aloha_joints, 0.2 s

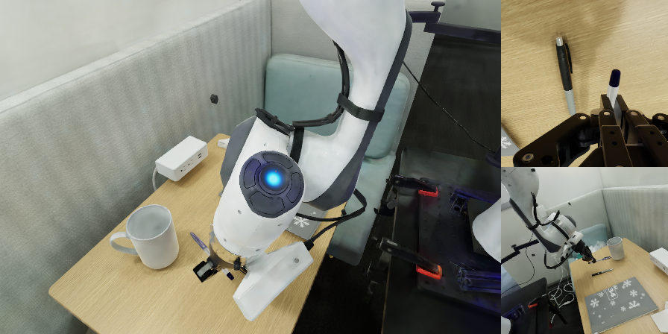R joints 11 34 12 -126 -86 157 125, 483 220 69, 32 -15 -94, 41 91 -1, 9. Camera 308 478 604, 29 -68 -67, -92 -39 0
[0.190, 0.598, 0.211, -2.206, -1.503, 2.743, 2.183, 0.10]

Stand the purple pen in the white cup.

[0.188, 0.588, 0.215, -2.213, -1.500, 2.742, 2.177, 0.00]
